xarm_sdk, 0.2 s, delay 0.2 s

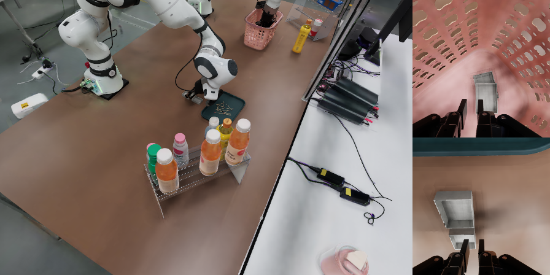R 413 -369 35, -64 3 -77, -5 -100 0, 16. L 522 428 65, -16 22 -96, 65 76 7, 18. Camera 888 -1139 884, -24 54 -81, 87 49 6
right.set_servo_cartesian([413.3, -369.5, 34.5, -180.0, 39.6, -3.0])
right.set_gripper_position(151)
left.set_servo_cartesian([522.1, 427.9, 65.1, 176.1, -15.2, 140.5])
left.set_gripper_position(177)

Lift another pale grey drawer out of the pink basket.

right.set_servo_cartesian([433.8, -370.8, 71.4, -180.3, 39.6, -2.8])
right.set_gripper_position(153)
left.set_servo_cartesian([524.6, 433.6, 39.4, 175.9, -15.3, 140.6])
left.set_gripper_position(172)
